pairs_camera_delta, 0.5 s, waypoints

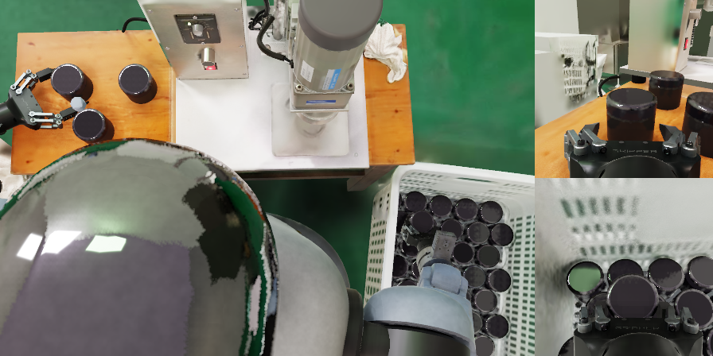R 402 118 1363, 10 -38 92, 98 19 -3, 62. L -381 -184 1021, 81 -47 36, 54 83 -13, 83. Camera 1461, 0 -16 -99

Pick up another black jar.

R: position x=+0 y=+0 z=+1 rotation rx=-0.1 ry=-0.1 rz=+0.0 grip=+18 | L: position x=+1 y=+0 z=+2 grip=-38
